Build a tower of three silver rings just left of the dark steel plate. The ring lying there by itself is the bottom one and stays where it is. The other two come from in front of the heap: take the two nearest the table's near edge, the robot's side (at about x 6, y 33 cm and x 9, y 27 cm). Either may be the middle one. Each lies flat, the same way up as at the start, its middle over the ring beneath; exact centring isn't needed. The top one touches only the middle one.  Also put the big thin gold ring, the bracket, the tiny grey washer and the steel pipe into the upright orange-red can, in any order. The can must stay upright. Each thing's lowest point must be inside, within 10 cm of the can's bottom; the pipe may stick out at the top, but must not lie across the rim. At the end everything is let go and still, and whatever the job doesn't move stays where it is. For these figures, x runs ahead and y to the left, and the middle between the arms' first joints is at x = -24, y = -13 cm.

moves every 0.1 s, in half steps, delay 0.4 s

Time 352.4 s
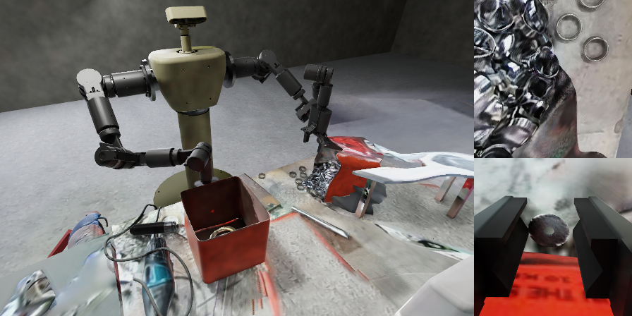C534 R472703433501600497591501541025e401625436 L588656500500600507450494586079e599616544

R502500500500500498495
R502502500500500498495
R500502500500500500495
R500500502500500500495
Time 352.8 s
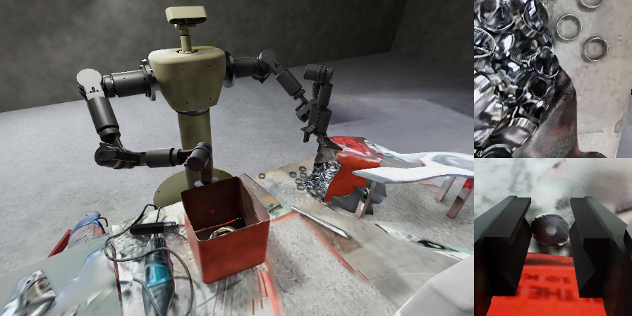C534 R472703433501600497591501541020e401625436 L588656500500600507450494586079e599616544

R500500500500500500495
R500502500500500500495
R500502500500500500495
R500500500500500500495
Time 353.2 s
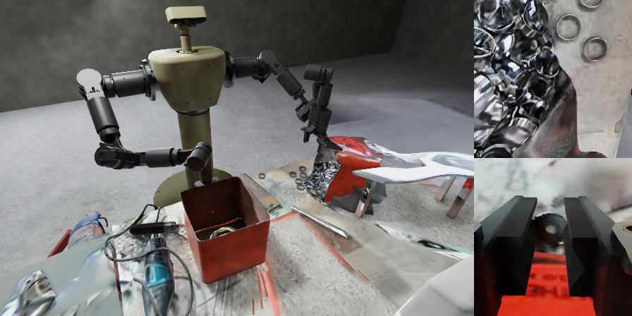C534 R473703433502600497591500541014e401625436 L588656500500600507450494586079e599616544

R500500500500500500495
R500502502500500500495
R500502502500500500495
R500500500500500500508
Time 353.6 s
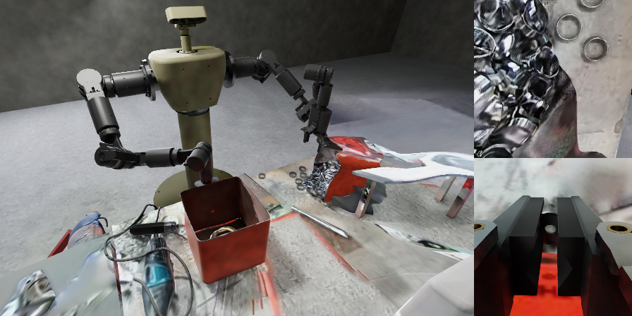C534 R473703433502600497591500541007e401625436 L588656500500600507450494586079e599616544

hold
hold
hold
R496502506502500502514
R493502513506500504500
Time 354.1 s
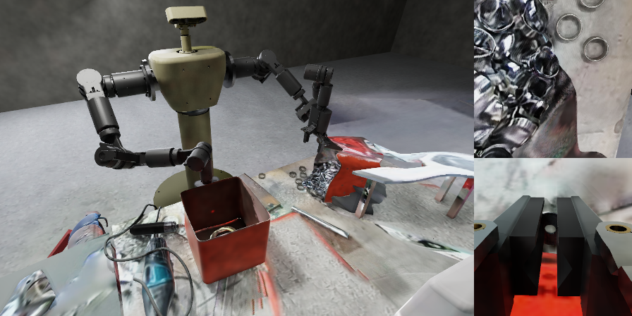C534 R473703433502600497591500541007e401625436 L588656500500600507450494586079e599616544

R493502516506500502496
R491504519504500502494
R495502510502500502495
R497502510
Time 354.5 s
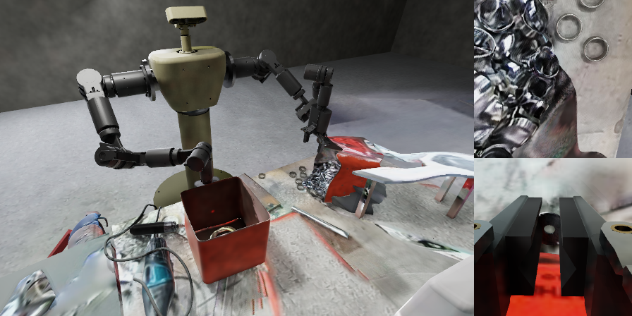C534 R473703433501600498591500541013e401625436 L588656500500600507450494586079e599616544

R493502515
R491502515
R495502510
R495502508
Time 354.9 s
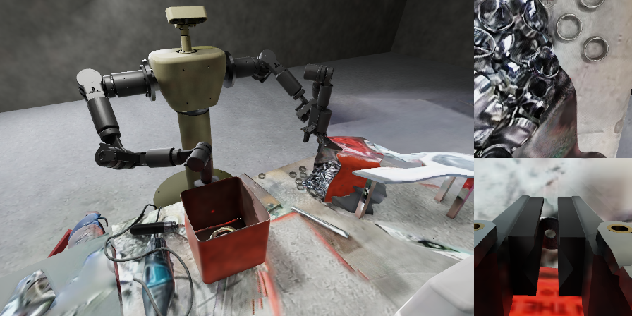C534 R472703435501600499591500541008e401625436 L588656500500600507450494586079e599616544

R493502511
R493502513
R493502511
R495502508
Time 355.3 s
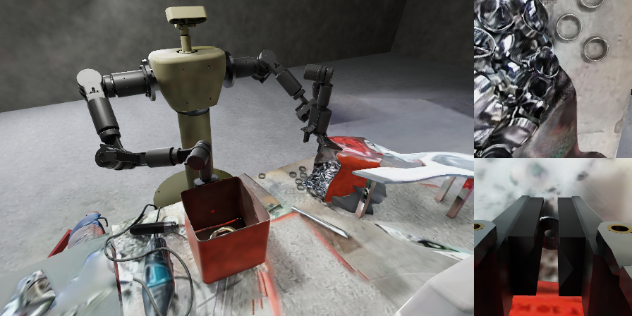C534 R471703438501600500591499541008e401626437 L588656500500600507450494586079e599616544

R500494496500500500534
R505486486500500500534
R505486486500500502524
R503492492500500500506
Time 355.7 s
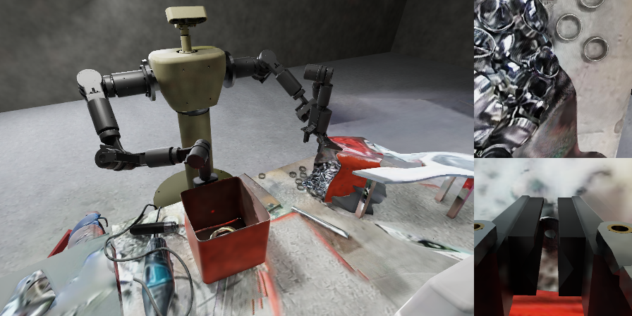C534 R470703440501600500591499541008e400627437 L588656500500600507450494586079e599616544

hold
hold
hold
hold
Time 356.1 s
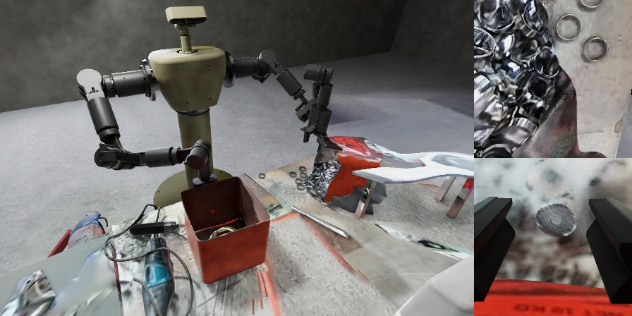C534 R469702438499600500592501540041e400626436 L588656500500600507450494586079e599616544

R500502500500498500495
R500504502500498500495
R500504500500500500495
R500504500
R502506500
R502506500
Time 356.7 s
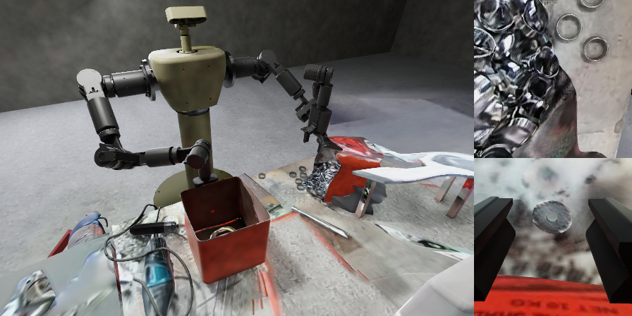C534 R470702438500600500591500541038e401626436 L588656500500600507450494586079e599616544

R500504500
R500504500
R500504500
R500506500
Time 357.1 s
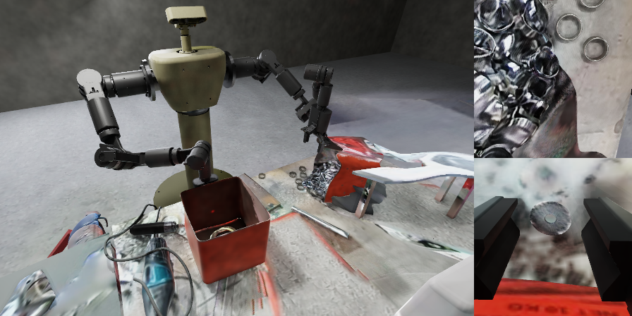C534 R470703438500600500591500541035e401626436 L588656500500600507450494586079e599616544

R500506500
hold
hold
hold
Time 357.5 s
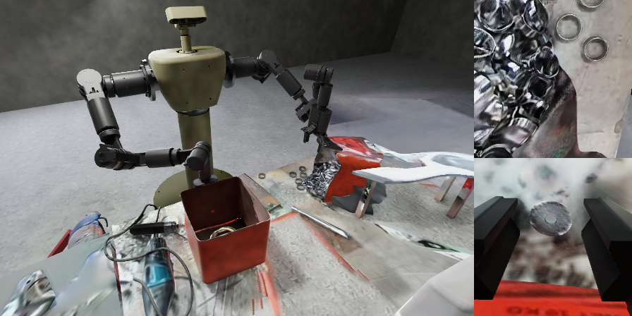C534 R470703437500600500591500541035e400626436 L588656500500600507450494586079e599616544

hold
R500500500500500500495
R500500500500500500495
R498488504500500500494
R497478508500500500494
R495472508500500500494
R496482504500500500494
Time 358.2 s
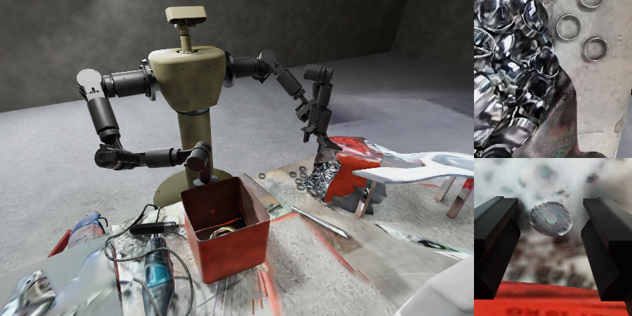C534 R470703437500600500591500540033e401626436 L588656500500600507450494586079e599616544

R500496502500500500494
R500500500500500500494
R500500500500500500494
R500500500500500500494
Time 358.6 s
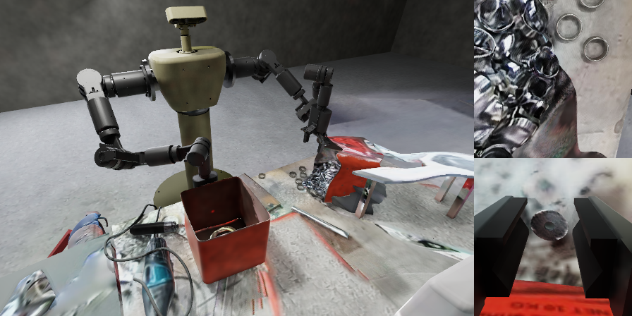C534 R469700440500600500591500542024e401626436 L588656500500600507450494586079e599616544

R500500500500500500494
R500500498500500500495
R500500500500500500495
R500500500500500500495
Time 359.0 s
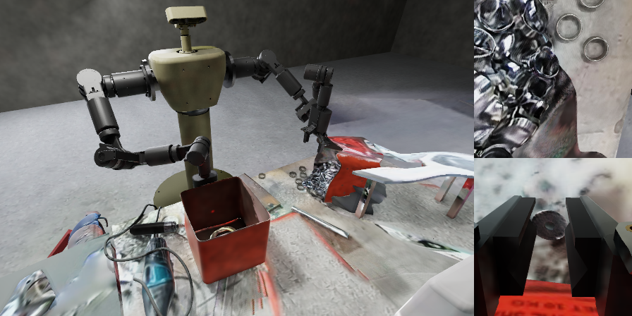C534 R469699440500600500591500542015e401626436 L588656500500600507450494586079e599616544

R500500500500500500495
hold
hold
hold
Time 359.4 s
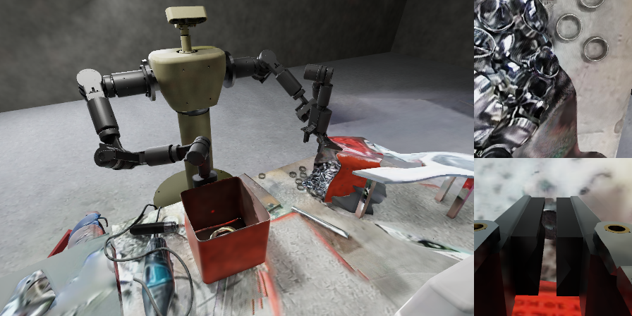C534 R469699440500600500591500542004e401625436 L588656500500600507450494586079e599616544

R500504498500500500536
R502506494500500500536
R504506494500500500528
R504506496500500500509
R502506496
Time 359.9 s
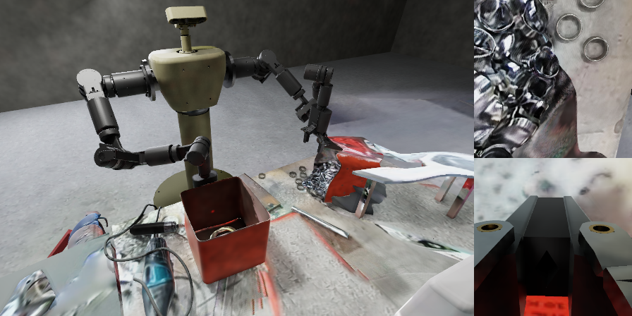C534 R469699440500600500591500542003e401625436 L588656500500600507450494586079e599616544

R502504498
R500504500
R500504500
R500506500
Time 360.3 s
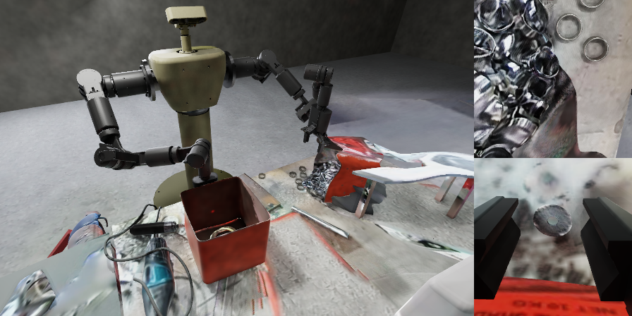C534 R469701438499600500591501541034e401625436 L588656500500600507450494586079e599616544

R500506500
R500504500
R500504500
R500506500
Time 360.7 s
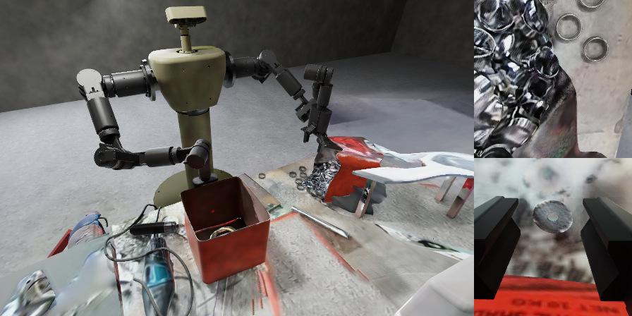C534 R470702438499600500591500541034e401626436 L588656500500600507450494586079e599616544

R500506500
hold
R500504500
R500504500
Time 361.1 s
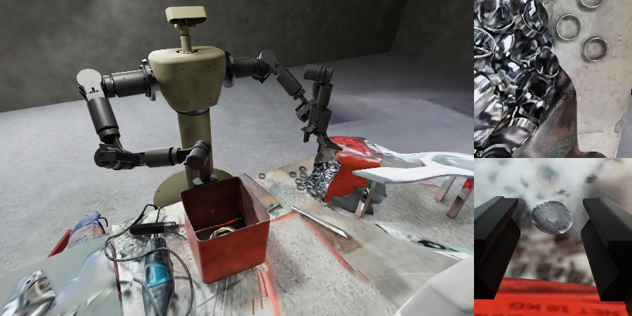C534 R470702438500600500591500541034e400626436 L588656500500600507450494586079e599616544

R500504500
R500504500
hold
hold
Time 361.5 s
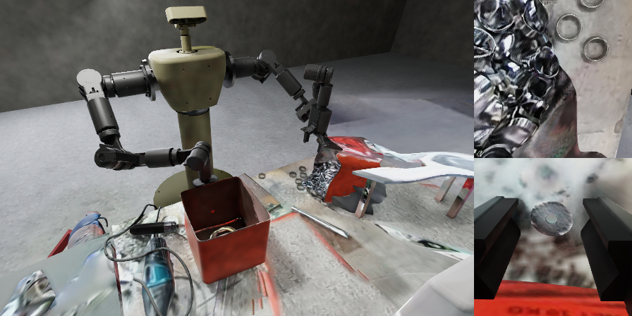C534 R470703437500600500591500541034e400626436 L588656500500600507450494586079e599616544

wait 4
R500500502500500500495
R500500502500500500495
R500502500500500500495
R502502500500500500495
R502502500500500500495
R498500500500500500495
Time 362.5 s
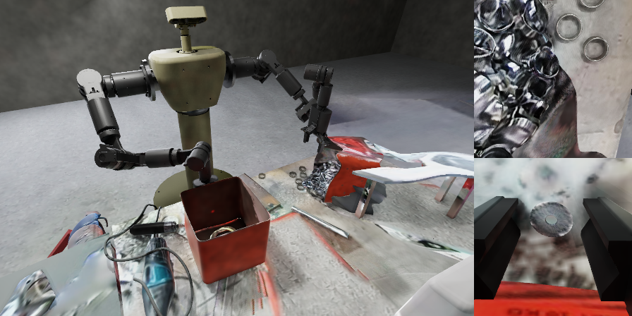C534 R470703437500600500591500541033e400626436 L588656500500600507450494586079e599616544

R498500500500500500495
R500496500500500500495
R500498502502500500495
R500500500500500500495
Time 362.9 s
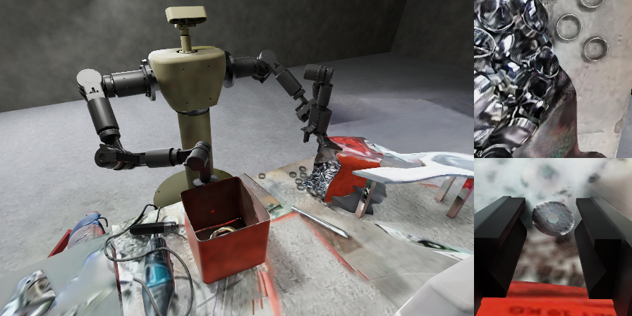C534 R470703437499600500591501541027e401626436 L588656500500600507450494586079e599616544

R500500500500500500495
R500500500500500500495
R500500500500500500495
R500500500500500500495
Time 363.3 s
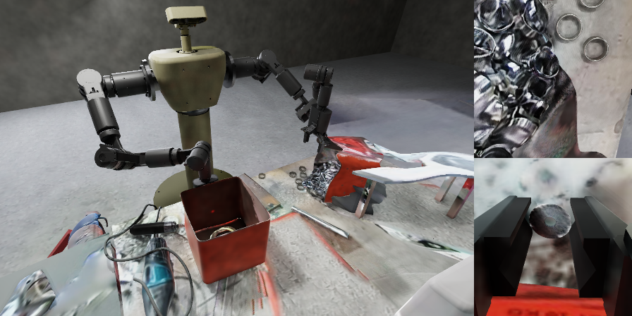C534 R470703438499600501591500541021e400626436 L588656500500600507450494586079e599616544

R500488502500500500508
R498476506
R498476506
R498476504
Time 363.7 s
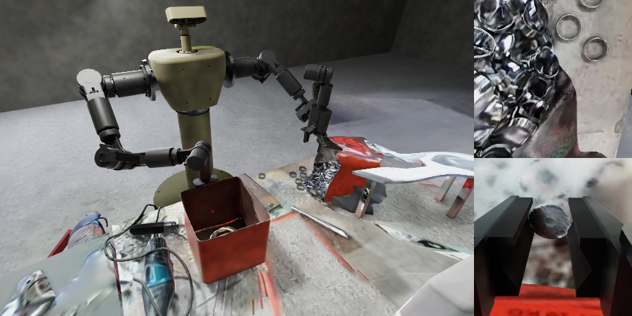C534 R470703438499600500591500541019e401626436 L588656500500600507450494586079e599616544

R498474506
R498482504
R500492502
hold
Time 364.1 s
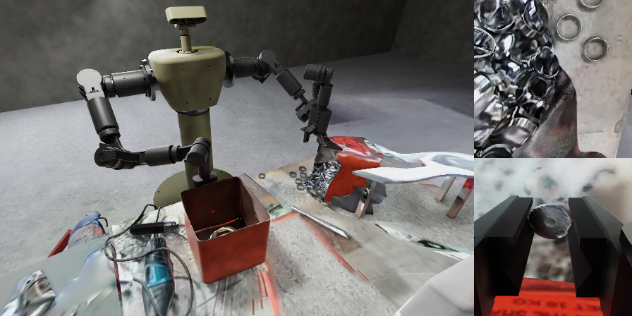C534 R469699439499600500591501542019e401625436 L588656500500600507450494586079e599616544

hold
hold
R500488500
R500476500
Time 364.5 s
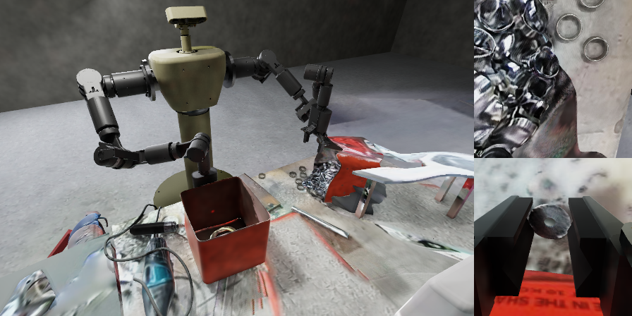C534 R469696440499600500591501542019e401624435 L588656500500600507450494586079e599616544

R500474500
R500474502
R502472502502502498500
R502482500
R500484500
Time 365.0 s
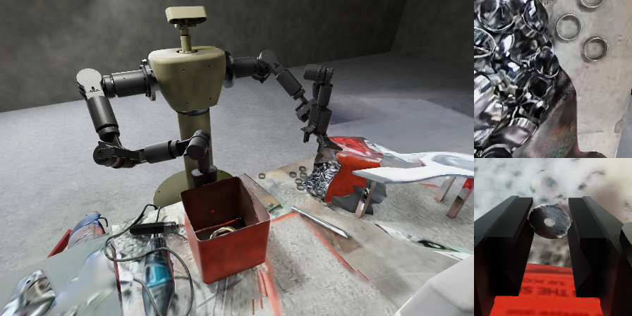C534 R469693440499600500591501541019e402623435 L588656500500600507450494586079e599616544

R500476500
R500472500
R500472502
R500472502
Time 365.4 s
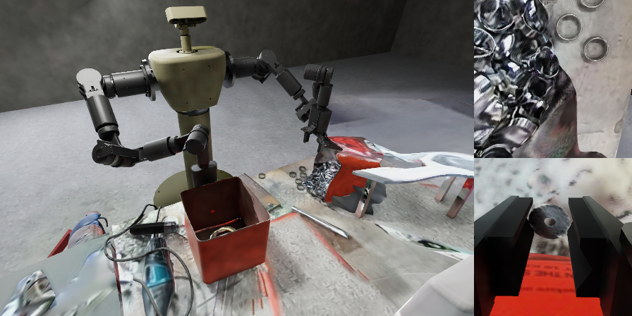C534 R469688440500600501591499541019e402621434 L588656500500600507450494586079e599616544

R502472500
R502472500
R500478502
R500478502502500498500
